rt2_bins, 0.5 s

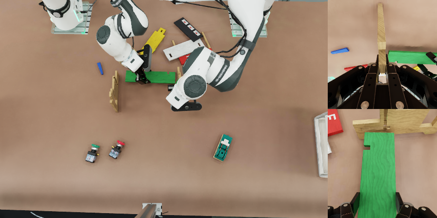R 363 -46 45, 1 43 -90, 100 -4 -1, 64. L 460 112 121, -43 -3 -90, 5 -100 1, 11. Camera 891 38 1033, -34 -1 -94, -1 100 0

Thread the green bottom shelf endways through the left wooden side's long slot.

0 127 133 125 133 126 130 188 128 128 128 128 128 128 254
